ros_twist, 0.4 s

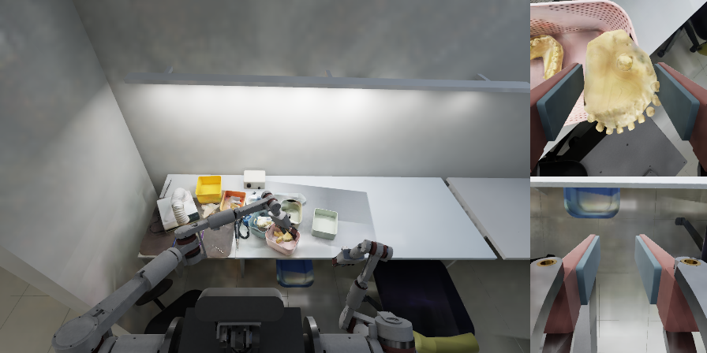R 398 -406 131, 24 1 -97, 2 -100 -1, 29. L 547 -190 137, -2 -39 -92, -61 -72 32, 55. Camera -105 -30 1217, 70 -3 -72, -1 -100 3

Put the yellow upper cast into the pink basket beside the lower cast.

right_twist: {linear: {x: 0.000, y: 0.000, z: 0.000}, angular: {x: 0.00, y: 0.00, z: 0.00}}
right_gripper: {position: 0.030}
left_twist: {linear: {x: 0.007, y: 0.005, z: -0.028}, angular: {x: 0.00, y: 0.00, z: 0.01}}
left_gripper: {position: 0.042}
